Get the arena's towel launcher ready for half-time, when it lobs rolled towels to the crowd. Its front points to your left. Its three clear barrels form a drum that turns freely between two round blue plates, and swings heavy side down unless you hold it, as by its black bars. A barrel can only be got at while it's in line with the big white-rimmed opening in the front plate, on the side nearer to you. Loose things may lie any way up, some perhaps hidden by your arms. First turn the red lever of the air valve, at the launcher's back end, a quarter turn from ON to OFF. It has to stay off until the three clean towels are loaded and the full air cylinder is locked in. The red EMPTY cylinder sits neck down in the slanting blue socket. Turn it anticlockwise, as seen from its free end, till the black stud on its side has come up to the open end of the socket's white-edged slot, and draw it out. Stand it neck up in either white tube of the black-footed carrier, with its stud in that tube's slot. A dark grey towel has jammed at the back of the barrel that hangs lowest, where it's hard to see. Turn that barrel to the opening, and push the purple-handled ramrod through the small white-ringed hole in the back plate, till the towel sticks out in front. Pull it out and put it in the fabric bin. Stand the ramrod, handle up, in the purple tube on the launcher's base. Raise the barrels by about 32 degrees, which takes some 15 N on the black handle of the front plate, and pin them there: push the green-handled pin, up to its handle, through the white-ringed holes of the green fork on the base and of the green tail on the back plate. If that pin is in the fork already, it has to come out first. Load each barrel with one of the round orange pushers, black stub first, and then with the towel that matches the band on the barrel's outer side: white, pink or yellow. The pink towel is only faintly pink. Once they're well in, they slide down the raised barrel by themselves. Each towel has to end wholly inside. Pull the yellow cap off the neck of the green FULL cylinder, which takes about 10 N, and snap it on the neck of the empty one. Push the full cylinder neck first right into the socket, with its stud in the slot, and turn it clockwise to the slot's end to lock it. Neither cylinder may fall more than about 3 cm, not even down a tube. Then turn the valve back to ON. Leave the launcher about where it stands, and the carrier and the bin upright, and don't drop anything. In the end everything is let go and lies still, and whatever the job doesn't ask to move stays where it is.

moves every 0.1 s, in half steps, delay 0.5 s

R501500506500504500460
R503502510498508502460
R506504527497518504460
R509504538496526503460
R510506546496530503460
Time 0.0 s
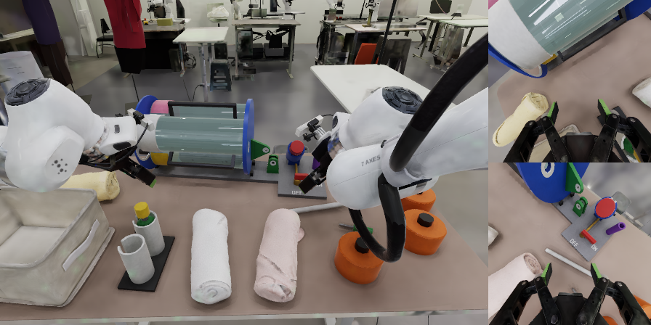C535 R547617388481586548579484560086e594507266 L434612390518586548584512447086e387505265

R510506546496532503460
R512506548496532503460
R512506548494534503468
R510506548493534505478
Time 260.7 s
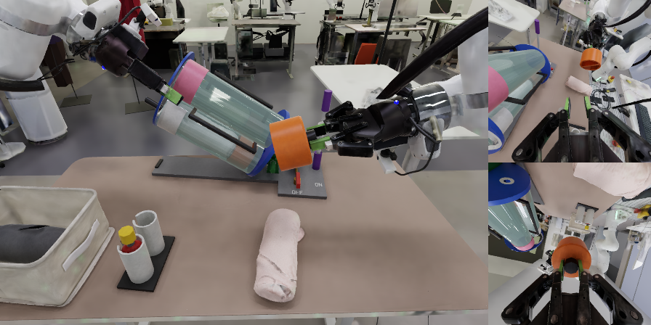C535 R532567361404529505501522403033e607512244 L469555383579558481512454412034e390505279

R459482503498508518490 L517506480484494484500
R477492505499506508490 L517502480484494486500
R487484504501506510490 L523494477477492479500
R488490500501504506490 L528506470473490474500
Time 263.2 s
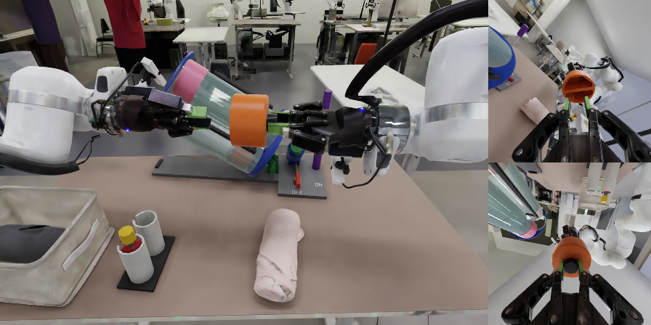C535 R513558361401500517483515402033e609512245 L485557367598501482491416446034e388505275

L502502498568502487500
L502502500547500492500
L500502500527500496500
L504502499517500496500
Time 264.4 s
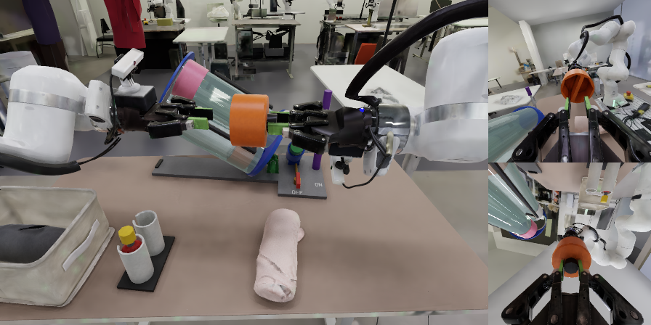C535 R513558361401500517483515402033e609512245 L487557366598501482482508402034e388505275

L529500496521498497500
L523500497512498498500
L516500500506498499500
L516502500
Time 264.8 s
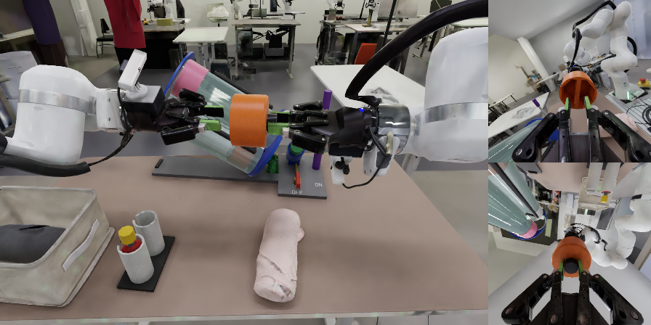C535 R513558361401500517483515402033e609512245 L493557365598501483483534407034e389505274

L518502498
L518502500
L512500502502500500500
L514500500
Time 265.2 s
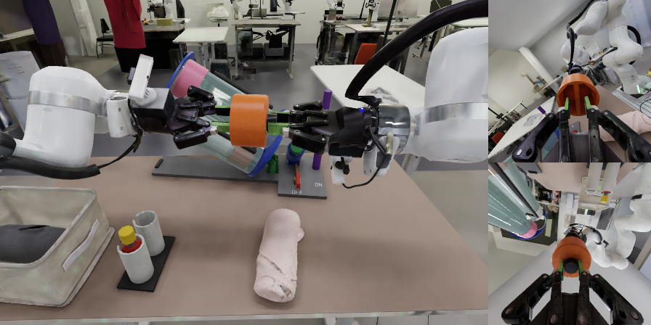C535 R513558361401500517483515402033e609512245 L497557364599501484485547413034e390505274

L514500500
L510502501500498500466
L504502503500498500466
L502502500502500500469
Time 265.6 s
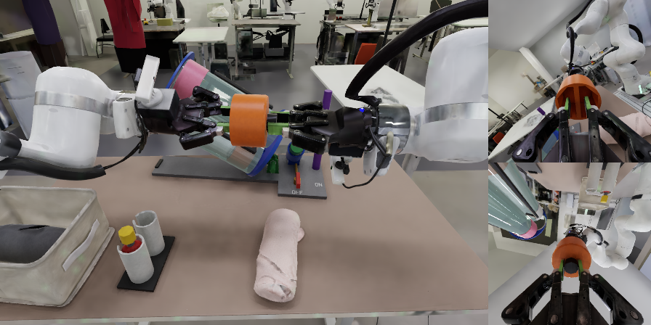C535 R513558361401500517483515402033e609512245 L500557363599501484485547413034e390505274

L502500500502500500479
L502500500500500500489
L502500502500500500489
L502500502500500500489
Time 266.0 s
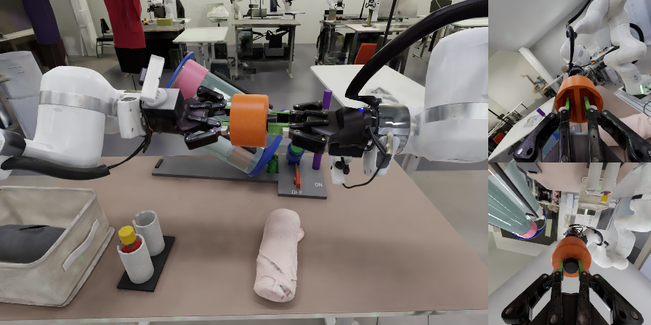C535 R513558361401500517483515402033e609512245 L502557363599501484486547413026e391505275

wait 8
R498500498500498500522
R498500498500498500522
R498500498500498500522
R501500504500502500515
R505500509500502500506 L499500496
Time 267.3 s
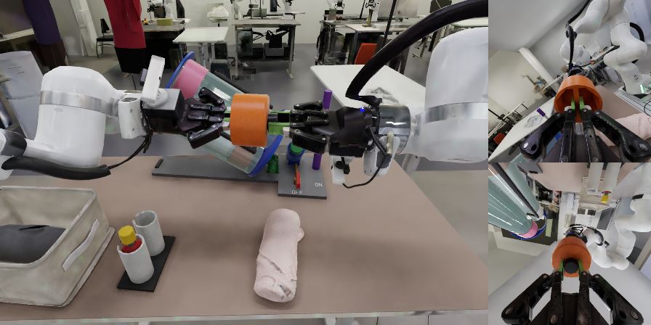C535 R513558362402500517483515403033e609512245 L502557363599501484485548413010e391505275

R503498506 L497500496
R501500504 L497500496
hold
hold
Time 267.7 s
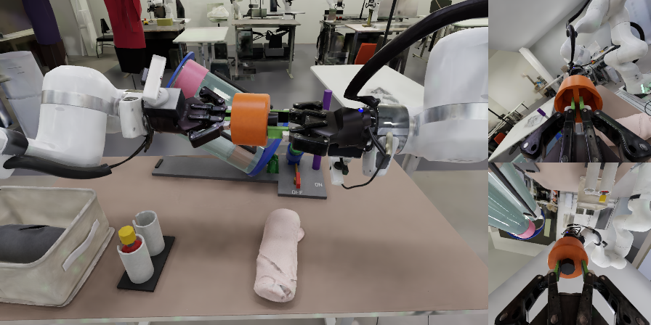C535 R513558360401501516485515402052e609512245 L503557364599501484486548413010e391505275

hold
hold
hold
hold
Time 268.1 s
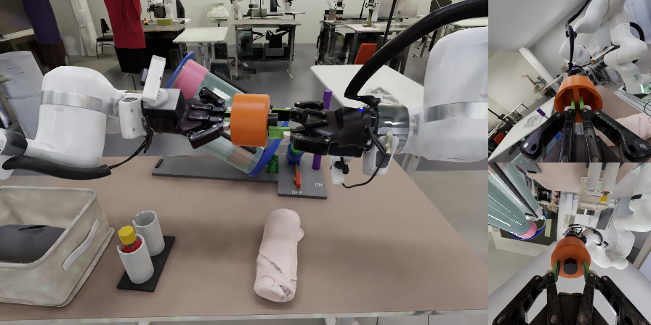C535 R513558361401501516484515402055e609512245 L502557363599501484485548413010e391505275

hold
R512500498 L492500501
R527500496 L483500504
R549502498499500496479 L460494515497500504490
R558502504497502494479 L442488522495500505490
R538500503499500496482 L457488516
R513504520499502490493 L465488519495500507490
R503512541496504483500 L462486529492498511490
R507510555495504479500 L442476543492496513490
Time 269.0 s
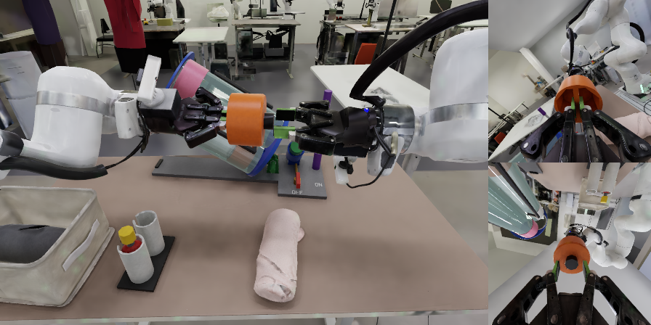C535 R517558362401501517483515402053e610512244 L500557364599501484486548413010e390505274

R504506531498502488500 L465486521495500507490
R499508536498504486500 L471488520495500509490
R495510550497506479500 L461484531492498511490
R491510569495506475500 L443474545492496513490
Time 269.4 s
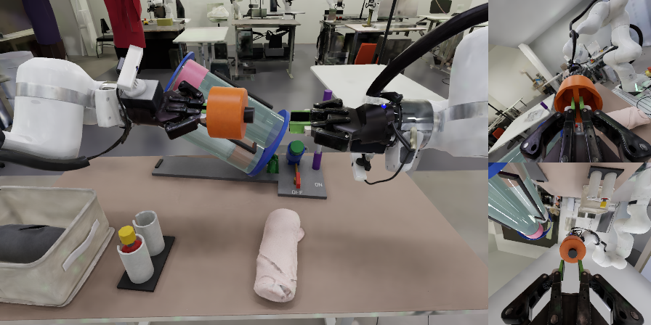C535 R524559365402506519482515403034e610512243 L490554369599504485485544411010e388505273

R494506548496502483500 L464484527495500509490
R496508544496504485500 L468488528495500509490
R499508552496506481500 L459484535492498511490
R491510567495506475500 L442476543490498513490
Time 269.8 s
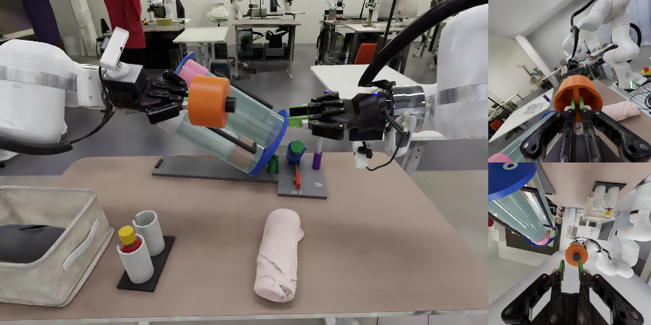C535 R524560374404518521481515403034e607510249 L481550374599510487484539409010e387505273

R492508545496504483500 L464484527493500509490
R498506544498504484500 L466492530495500509490
R499508552497506479500 L457492537492498511490
R492510572495506475500 L440484544490498515490
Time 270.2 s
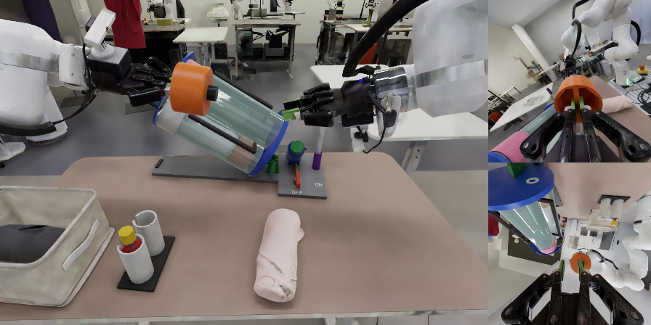C535 R523562385408530524480515403034e602508257 L472546381598517488483533407010e387505274

R492506547498504486500 L464490527493500509490
R498504542498504486500 L468504528495498509490
R499504550497506479500 L455512534492496511490
R490508571495506475500 L439510546492498515490
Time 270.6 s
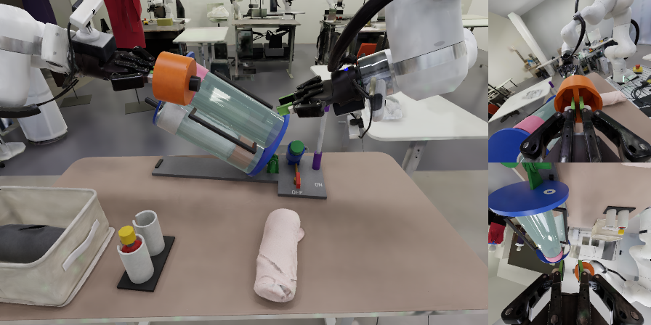C535 R523564396414543526479516404034e598507265 L463543388597523489483527405010e387505278

R491508549496504485500 L464504529493500509490
R500504544498506486500 L468510530493500509490
R500502548499506480500 L455514534492498511490
R491506567497506475500 L438516544492498515490
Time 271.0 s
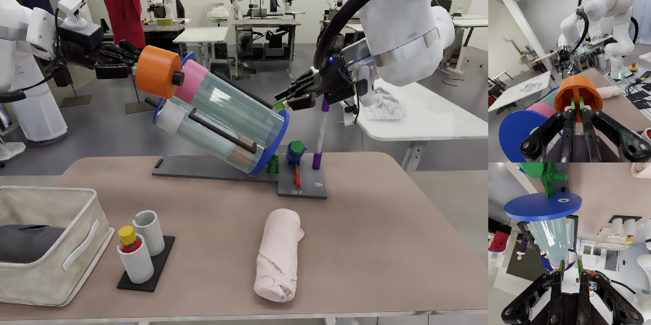C535 R522566407421554527478516404034e594507274 L453542395595530489483521404010e387506283

R491506549496504485500 L461510531493498509490
R498502546498506486500 L468510530493498509490
R497500550497506479500 L455514534492498511490
R493504568497506475500 L440516544492498515490
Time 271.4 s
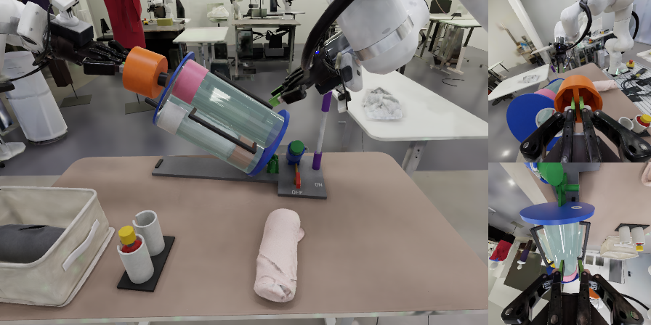C535 R521568418430565528477517404034e591509284 L444544401593536489483514403010e387507290

R491504549498504486500 L461510531493500509490
R498502548498506486500 L471510534493498509490
R498500556497506479500 L464518544492498511490
R490502559497506479500 L462518543494498511490
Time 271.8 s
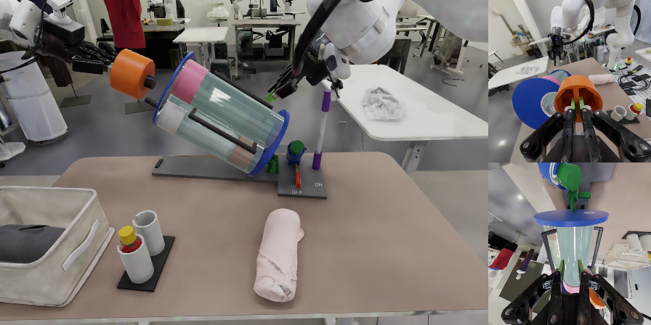C535 R520570428440574529476518405034e587512294 L434546408590542489484508402010e387510298

R492502543498504486500 L493518539495500507490
R501494524499502490500 L517516537
R500492516499502494500 L520516533
R497498510 L516512528
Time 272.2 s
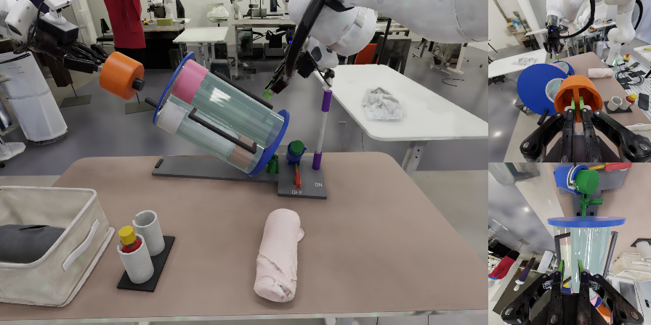C535 R519572440451582529475519405034e583517304 L425549416587548488486502401010e387514307

R497496504 L515508520
R498492500 L520508519
R500494500 L516508518
R500496498 L512506516
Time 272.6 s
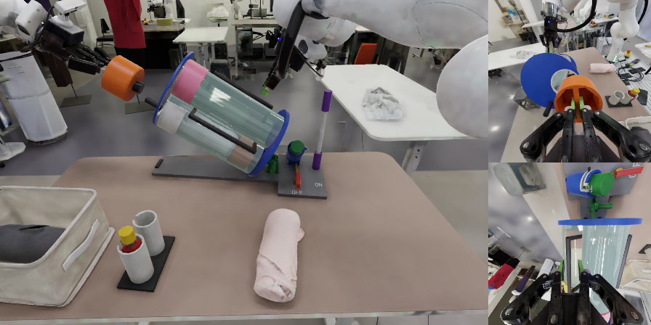C535 R518574448460587529475520405034e579523313 L424553423585551487486498401010e386519316

R500496498 L510504513
R498496500 L511506512
L512506514
L512506514
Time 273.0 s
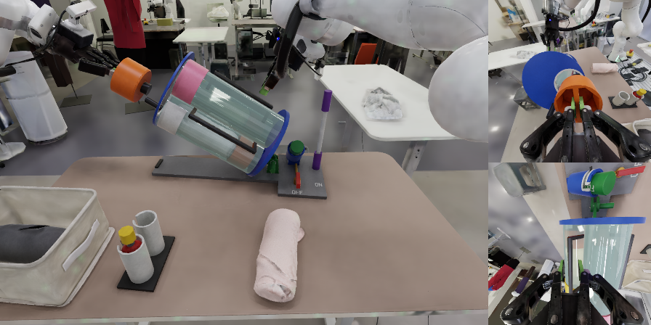C535 R518574449461587528475519405034e578524315 L427555427585551487486498401010e387521319

L509504511
L503500506
hold
hold
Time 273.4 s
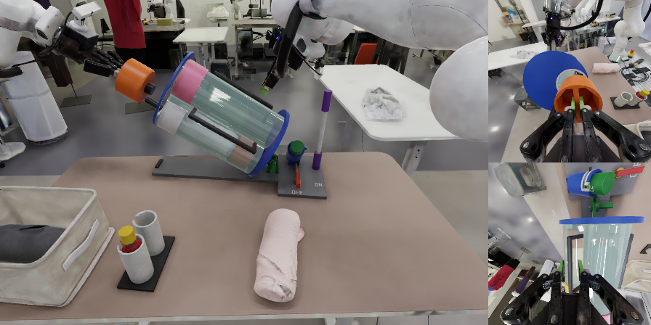C535 R518573448461587529475520405034e578524314 L428556429585551487486498401010e388522321

hold
hold
R496506503
R493512507
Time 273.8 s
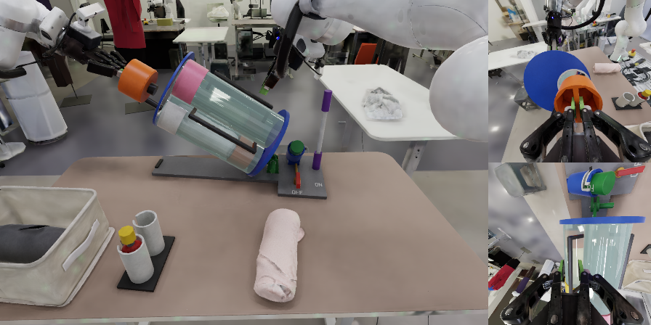C535 R518573448461587529475520405034e578524314 L430556430585551487486498401010e388523322

R484528514502502500500
R479538519
R479542519
R484536516
R489520509
R492512503
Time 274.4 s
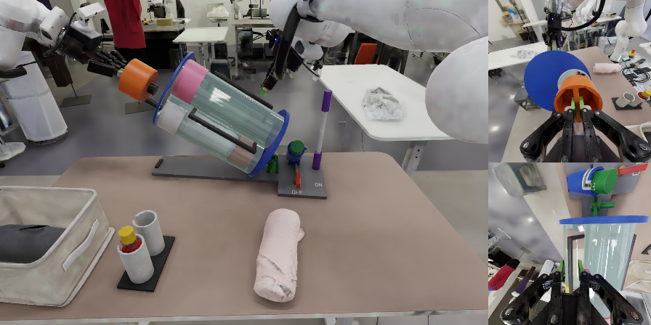C535 R517575450461587529474520405034e577525315 L430556430585551487486498401010e388523322

R496504501500500500489
R500500502500500500489
R500498500500500500492
hold
